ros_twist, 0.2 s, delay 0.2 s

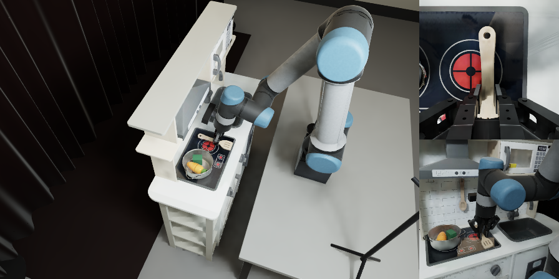R 421 111 30, 18 0 -98, 2 -100 0, 16. Camera 180 884 1077, 20 -58 -79, -94 -34 1

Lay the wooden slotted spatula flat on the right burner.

twist: {linear: {x: -0.005, y: 0.000, z: 0.019}, angular: {x: 0.01, y: 0.01, z: 0.00}}
gripper: {position: 0.034}
